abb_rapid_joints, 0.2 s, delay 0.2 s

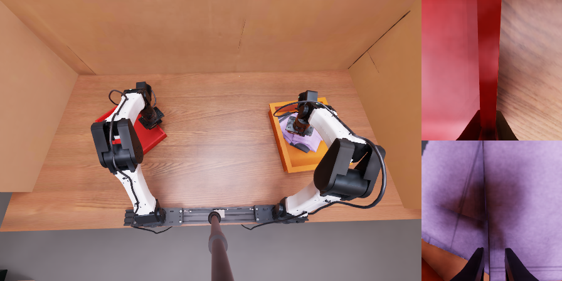R joints -12 108 72 -45 15 10, 354 -375 72, 10 -29 -95, -41 -88 23, 15. L joints 6 129 97 -59 1 -36, 418 292 30, -2 -2 -100, 66 -75 0, 8. Camera 63 32 796, 33 -1 -94, -2 -100 0
T_ROB_R: MoveAbsJ [-11.9,107.8,72.2,-45.2,15.1,9.5], vmax, fine, tool0;
T_ROB_R: g_MoveTo 14.9;
T_ROB_L: MoveAbsJ [6.2,129.4,97.2,-59.5,0.7,-35.6], vmax, fine, tool0;
T_ROB_L: g_MoveTo 8.0;

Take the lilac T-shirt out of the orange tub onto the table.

T_ROB_R: MoveAbsJ [-12.2,107.9,72.6,-45.5,15.1,9.4], vmax, fine, tool0;
T_ROB_R: g_MoveTo 0.0;
T_ROB_L: MoveAbsJ [8.8,127.2,94.8,-58.9,0.4,-58.8], vmax, fine, tool0;
T_ROB_L: g_MoveTo 0.0;
